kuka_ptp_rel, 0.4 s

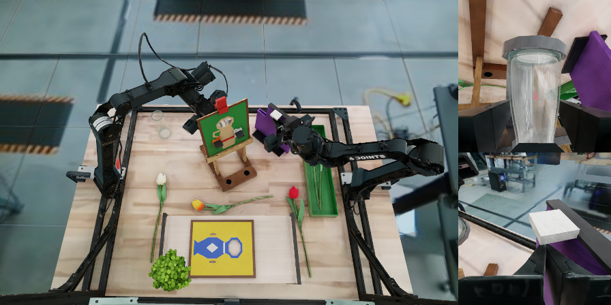R joints -16 75 30 24 39 12, 209 -150 188, 82 51 -26, 53 -85 -1, 0. L joints 41 116 101 -60 37 79, 199 58 171, -32 -59 -75, 75 -64 18, 52. Camera -311 7 1040, 42 1 -91, 1 -100 0

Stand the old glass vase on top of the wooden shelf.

R: PTP_REL {A1 0.00, A2 -0.01, A3 -0.06, A4 0.00, A5 -0.06, A6 -0.04}
L: PTP_REL {A1 6.82, A2 5.12, A3 7.89, A4 -10.41, A5 15.50, A6 4.36}
L: GRIP(29.9)
